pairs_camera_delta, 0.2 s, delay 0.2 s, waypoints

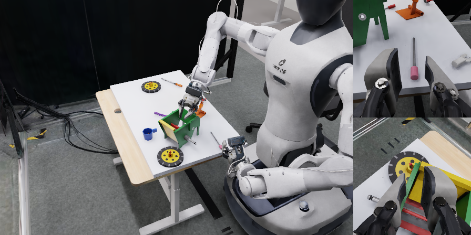R 26 -1 1250, -42 83 -37, -91 -38 19, 17. L 229 118 1274, -31 -60 74, 95 -19 24, 27. Camera 971, 0 -78 -63

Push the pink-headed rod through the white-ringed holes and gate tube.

R: position x=+15 y=+3 z=-2 rotation rx=-3.6 ry=+17.3 rz=-0.4 grip=-1 | L: position x=-1 y=-1 z=+0 rotation rx=+0.0 ry=+0.2 rz=+0.0 grip=+1
